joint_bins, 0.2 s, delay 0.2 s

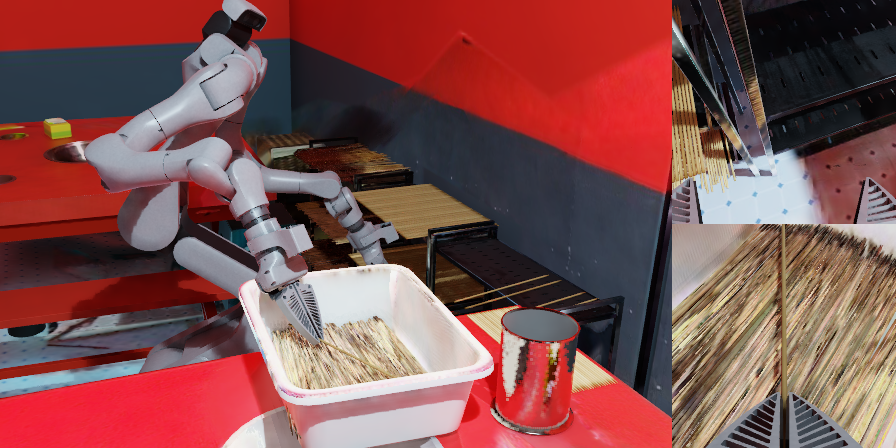R joints -114 -21 74 -132 96 -59 -37, 187 -671 73, 44 -43 -79, -70 -72 0, 3. L joints 68 0 -1 -103 1 54 0, 442 243 -248, 52 2 -85, 2 -100 -2, 119. Base. Head -29 39. Camera 186 -2006 786, 3 94 -34, 100 -3 0

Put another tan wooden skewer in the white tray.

128 128 128 128 128 128 128 69 128 128 128 128 128 128 128 252 128 128 128 128 128
